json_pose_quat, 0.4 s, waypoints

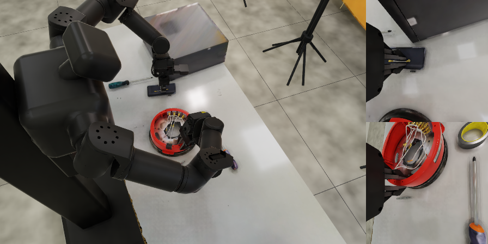R 302 -50 67, -34 6 -94, 5 -100 -8, 18. L 348 319 29, -4 6 -100, -23 -97 -5, 12. Camera 81 -566 1189, 21 48 -85, 92 -39 0
{"right": {"position": [0.302, -0.050, 0.067], "rotation": [0.035, -0.984, -0.032, 0.174], "gripper": 0.018}, "left": {"position": [0.348, 0.319, 0.029], "rotation": [0.029, -0.992, 0.116, 0.025], "gripper": 0.012}}

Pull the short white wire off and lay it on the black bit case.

{"right": {"position": [0.300, -0.048, 0.067], "rotation": [0.037, -0.983, -0.032, 0.175], "gripper": 0.000}, "left": {"position": [0.348, 0.316, 0.054], "rotation": [0.028, -0.993, 0.114, 0.025], "gripper": 0.016}}
